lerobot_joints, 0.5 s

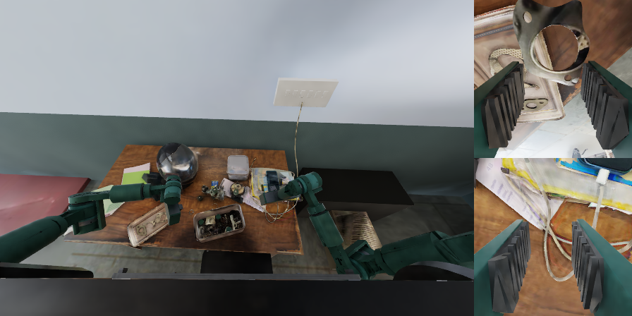R joints -91 100 80 -109 -13 94 9, 372 -174 158, 26 5 -96, 21 -98 0, 28. L joints 50 71 -14 -84 -51 100 -15, 301 339 104, -18 32 -93, -89 -45 2, 39. Torso joints 33. Base. Camera 61 -1 904, 61 0 -79, 0 -100 0
{"right_j1.pos": -91.1, "right_j2.pos": 100.4, "right_j3.pos": 79.8, "right_j4.pos": -109.0, "right_j5.pos": -12.8, "right_j6.pos": 94.0, "right_j7.pos": 9.3, "right_grip.pos": 34, "left_j1.pos": 49.6, "left_j2.pos": 70.8, "left_j3.pos": -14.2, "left_j4.pos": -84.0, "left_j5.pos": -50.9, "left_j6.pos": 100.4, "left_j7.pos": -14.5, "left_grip.pos": 48, "t1.pos": 33.3, "forward.pos": 0.0, "left.pos": 0.0, "turn_left.pos": 0.0}

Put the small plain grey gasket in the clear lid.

{"right_j1.pos": -91.1, "right_j2.pos": 100.4, "right_j3.pos": 79.8, "right_j4.pos": -109.1, "right_j5.pos": -12.8, "right_j6.pos": 94.0, "right_j7.pos": 9.3, "right_grip.pos": 34, "left_j1.pos": 53.3, "left_j2.pos": 62.6, "left_j3.pos": -14.5, "left_j4.pos": -75.5, "left_j5.pos": -48.8, "left_j6.pos": 88.5, "left_j7.pos": -2.5, "left_grip.pos": 37, "t1.pos": 33.3, "forward.pos": 0.0, "left.pos": 0.1, "turn_left.pos": 0.0}
